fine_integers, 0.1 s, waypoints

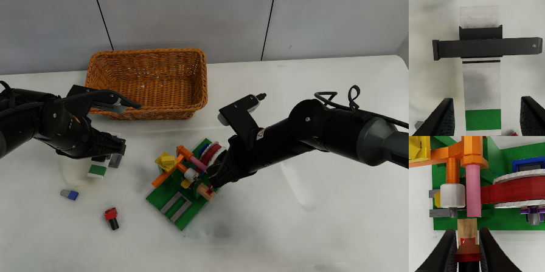R 261 -30 130, 13 59 -80, 65 -66 -37, 15. L 329 206 115, 25 -8 -96, -28 -96 0, 45. Camera -1 15 684, 52 -4 -85, -9 -100 0
26063,-2999,13002,-24154,-8464,-4555,1517,32901,20598,11462,30434,-4359,4065,4488

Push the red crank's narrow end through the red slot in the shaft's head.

25810,-3012,12921,-24152,-8535,-4355,0,32914,20621,11463,30477,-4392,4024,4581
